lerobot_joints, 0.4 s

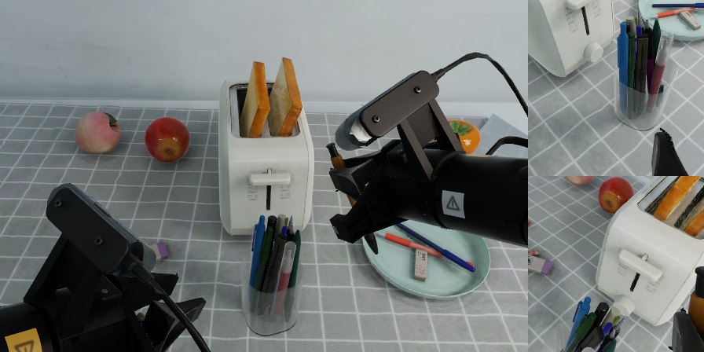R joints 35 78 -51 -15 9 4, 341 -67 233, 72 45 -53, 61 -78 17, 10. L joints -42 57 -29 1 9 -3, 226 92 192, 62 -55 -56, -67 -74 -1, 28. Camera 16 29 525, 74 -3 -67, -1 -100 3
{"right_j1.pos": 35.1, "right_j2.pos": 77.6, "right_j3.pos": -51.3, "right_j4.pos": -15.0, "right_j5.pos": 9.0, "right_j6.pos": 4.2, "right_grip.pos": 10, "left_j1.pos": -41.8, "left_j2.pos": 57.3, "left_j3.pos": -28.7, "left_j4.pos": 1.2, "left_j5.pos": 8.8, "left_j6.pos": -2.6, "left_grip.pos": 28}

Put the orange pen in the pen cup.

{"right_j1.pos": 42.0, "right_j2.pos": 82.4, "right_j3.pos": -48.1, "right_j4.pos": 9.1, "right_j5.pos": -15.2, "right_j6.pos": -14.6, "right_grip.pos": 6, "left_j1.pos": -41.8, "left_j2.pos": 57.3, "left_j3.pos": -28.7, "left_j4.pos": 1.2, "left_j5.pos": 8.8, "left_j6.pos": -2.6, "left_grip.pos": 28}
